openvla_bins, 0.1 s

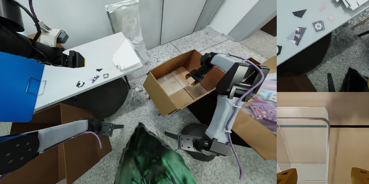R 451 -96 678, -9 45 89, 48 80 -36, 52. L -301 -136 352, 9 -8 99, 99 11 -9, 93. Camera 559, -6 -39 -92

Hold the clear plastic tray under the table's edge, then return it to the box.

128 128 128 128 128 128 140 128 128 128 128 128 128 255
